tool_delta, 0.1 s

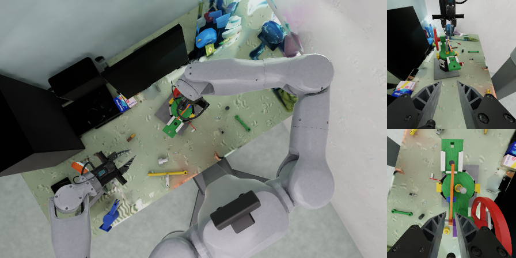R -6 950 154, -5 100 -7, -78 0 62, 14. L -231 907 -55, 61 58 54, 67 0 -75, 27. Camera 1154, 0 100 4, 100 0 0

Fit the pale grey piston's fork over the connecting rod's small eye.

R499498500501502500499 L500500500500500500499
